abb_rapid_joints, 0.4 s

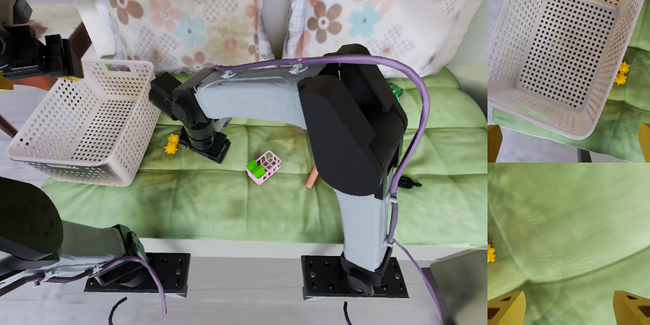R joints 55 115 89 -50 13 77, 280 104 84, 31 6 -95, -37 -91 -19, 57. L joints 28 76 98 -84 5 12, 247 348 320, 45 14 -88, 27 -96 -2, 92. Camera -83 1 570, 55 1 -83, 2 -100 0
T_ROB_R: MoveAbsJ [54.8,115.0,88.9,-50.1,12.8,77.0], vmax, fine, tool0;
T_ROB_R: g_MoveTo 57.0;
T_ROB_L: MoveAbsJ [28.3,76.2,98.1,-83.9,5.2,12.0], vmax, fine, tool0;
T_ROB_L: g_MoveTo 92.5;

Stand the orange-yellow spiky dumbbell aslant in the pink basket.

T_ROB_R: MoveAbsJ [65.1,123.5,83.0,-8.1,37.8,51.2], vmax, fine, tool0;
T_ROB_R: g_MoveTo 57.9;
T_ROB_L: MoveAbsJ [28.4,76.2,98.1,-83.9,5.2,12.0], vmax, fine, tool0;
T_ROB_L: g_MoveTo 93.0;
